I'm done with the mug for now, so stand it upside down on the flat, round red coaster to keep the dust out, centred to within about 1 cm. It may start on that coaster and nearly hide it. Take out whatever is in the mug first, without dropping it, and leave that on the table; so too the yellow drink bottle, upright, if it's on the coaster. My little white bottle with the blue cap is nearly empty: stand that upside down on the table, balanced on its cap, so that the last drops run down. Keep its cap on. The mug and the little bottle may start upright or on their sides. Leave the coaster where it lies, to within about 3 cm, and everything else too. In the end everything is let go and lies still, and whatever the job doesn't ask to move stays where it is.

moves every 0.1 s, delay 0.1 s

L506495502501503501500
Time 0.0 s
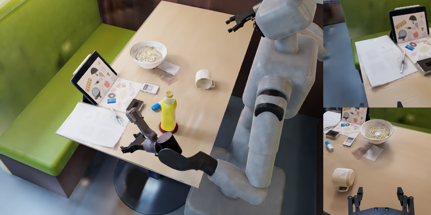C550 R586710571418557499500502600071e687705517 L468748416437561549561499579071e581730360

L512490505503507502500
L524481508506513503495
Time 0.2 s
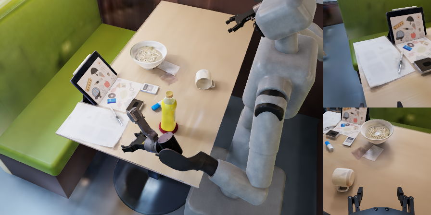C550 R586710571418557499500502600071e687705517 L470746418439559552564498577071e582730359

L533475511508517504495
L542468514509522506494
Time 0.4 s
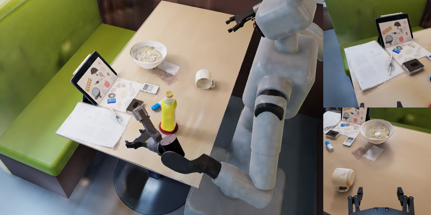C550 R586710571418557499500502600071e687705517 L476741420444554562572495569068e585728355

L549463517510525507500
L550463518511526507500
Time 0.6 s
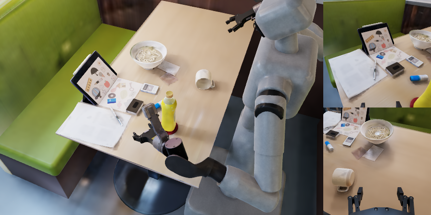C550 R586710571418557499500502600071e687705517 L485734425454546576583494555065e588725351

L550464521511526507500
L544468522510523506500
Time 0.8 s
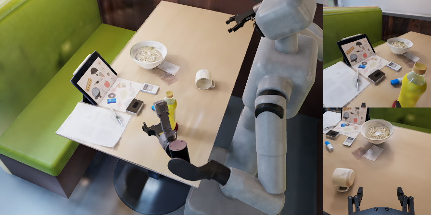C550 R586710571418557499500502600071e687705517 L496726429468537587593495537064e590722348

L538472524509521506500
L527481521507517505500e487490488
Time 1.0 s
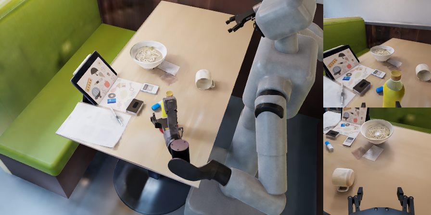C550 R586710571418557499500502600071e687705517 L505719434481529594598497521064e589721347

L519487518505513503500e486487486
L509497508501506501500
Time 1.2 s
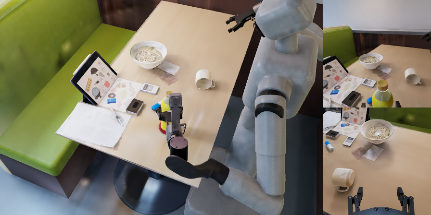C550 R586710571418557499500502600071e687705517 L510715439491524597600500509064e587720345

L503500502
hold
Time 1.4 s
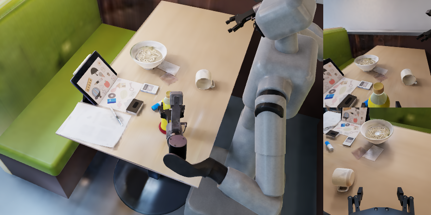C550 R586710571418557499500502600071e687705517 L511715440494523597600500506064e586718344

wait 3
L500501507
L499503513
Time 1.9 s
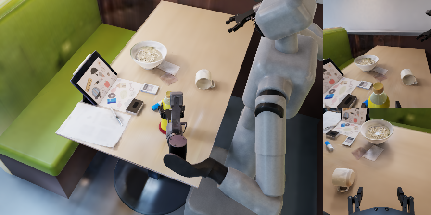C550 R586710571418557499500502600071e687705517 L512715440494523597600500506064e585718344

L498506524
L498508532e483504505
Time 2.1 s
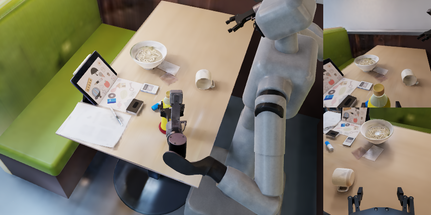C550 R586710571418557499500502600071e687705517 L511716443494523597600501506064e584719344

L499507532e483504507
L499506528
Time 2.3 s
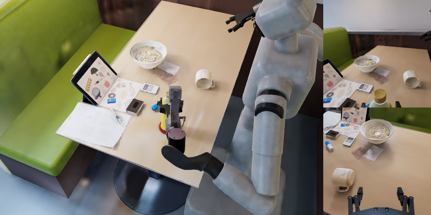C550 R586710571418557499500502600071e687705517 L510717450494523597600501506064e581720346

L499505522
L499504518
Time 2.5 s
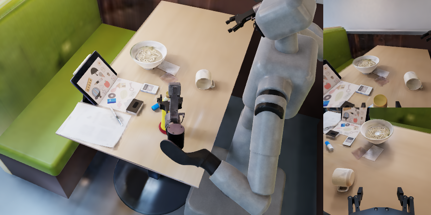C550 R586710571418557499500502600071e687705517 L510719455494523597600501506064e578721347

L499503511
L500501505
